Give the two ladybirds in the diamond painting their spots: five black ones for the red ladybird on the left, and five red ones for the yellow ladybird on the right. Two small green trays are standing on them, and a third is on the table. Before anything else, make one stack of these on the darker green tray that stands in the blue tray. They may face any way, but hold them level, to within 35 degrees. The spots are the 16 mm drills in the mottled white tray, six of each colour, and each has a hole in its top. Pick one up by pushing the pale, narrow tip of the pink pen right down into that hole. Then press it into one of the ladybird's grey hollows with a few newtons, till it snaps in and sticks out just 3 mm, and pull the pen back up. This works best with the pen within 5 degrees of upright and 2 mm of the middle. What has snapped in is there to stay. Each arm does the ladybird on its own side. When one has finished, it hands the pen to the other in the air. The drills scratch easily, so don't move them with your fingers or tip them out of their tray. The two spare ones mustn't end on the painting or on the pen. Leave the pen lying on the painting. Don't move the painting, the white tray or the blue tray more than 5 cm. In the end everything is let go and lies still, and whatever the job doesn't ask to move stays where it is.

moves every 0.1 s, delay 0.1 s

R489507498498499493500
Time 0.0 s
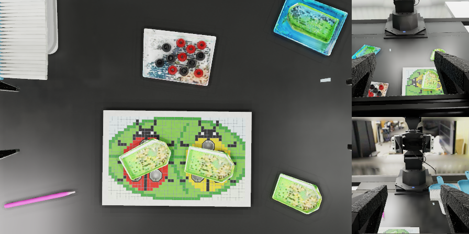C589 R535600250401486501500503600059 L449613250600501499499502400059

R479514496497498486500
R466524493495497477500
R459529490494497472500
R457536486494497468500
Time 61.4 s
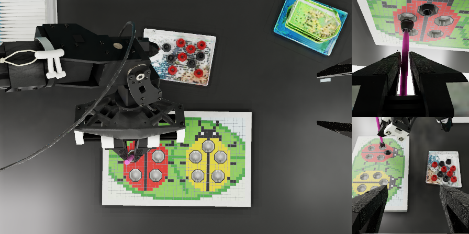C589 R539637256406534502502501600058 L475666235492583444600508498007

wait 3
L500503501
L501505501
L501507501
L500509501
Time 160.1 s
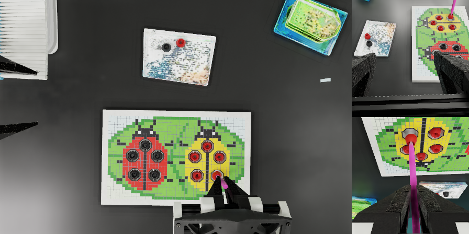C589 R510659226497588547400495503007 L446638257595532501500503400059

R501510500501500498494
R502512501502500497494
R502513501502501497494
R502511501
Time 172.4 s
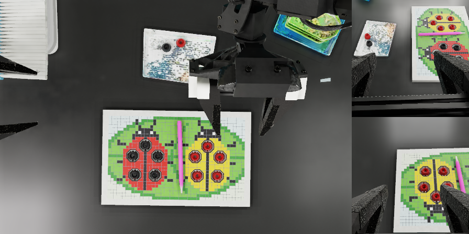C589 R516652246499553415400504504058 L446638257595532501500503400059

R502494500
R502494500
R502494500
R501495499
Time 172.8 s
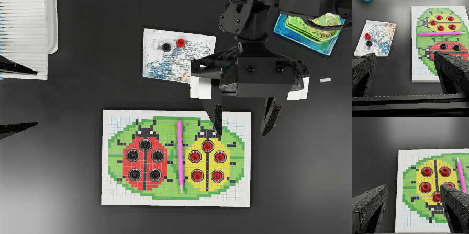C589 R517651246499553415400504503058 L446638257595532501500503400059

R500497499
R500498500
hold
hold
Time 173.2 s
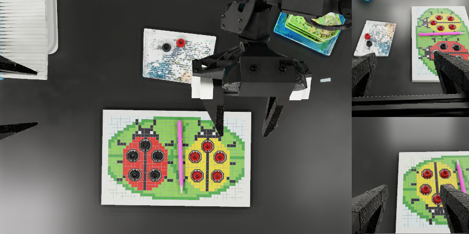C589 R517651246499552415400503503058 L446638257595532501500503400059

hold
hold
hold
hold
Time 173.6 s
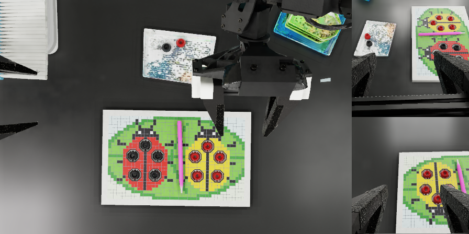C589 R517651246499552415400503503058 L446638257595532501500503400059

hold
hold
hold
hold
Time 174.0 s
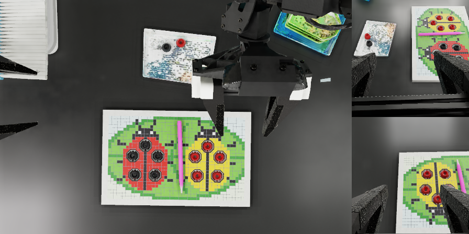C589 R517651246499552415400503504058 L446638257595532501500503400059

hold
hold
hold
hold
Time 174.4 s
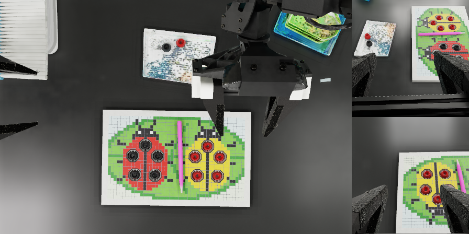C589 R517651246499552415400503504058 L446638257595532501500503400059

done
